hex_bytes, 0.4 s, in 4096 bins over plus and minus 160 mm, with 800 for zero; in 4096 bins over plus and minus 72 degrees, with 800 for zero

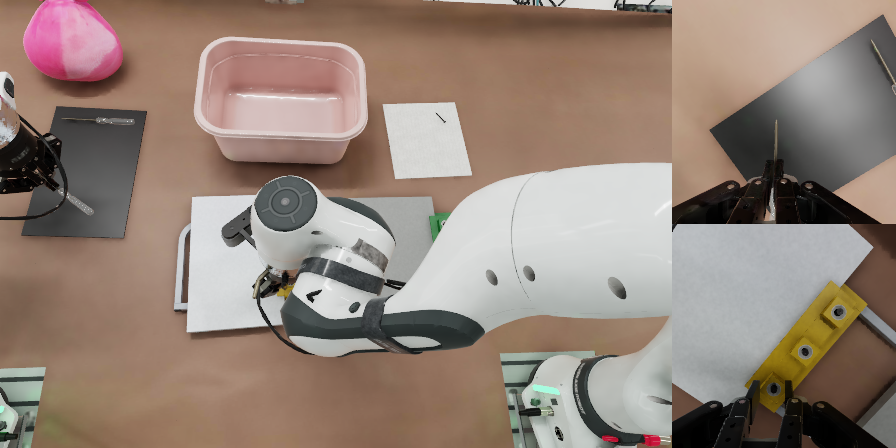R -4 799 210, 1 100 1, 74 -2 67, 25. L -446 771 370, 1 100 0, 56 -1 83, 2. Camera 859, 9 92 37, 99 -10 0

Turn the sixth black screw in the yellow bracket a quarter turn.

8017F9803800800800B44800800800800800800FE9
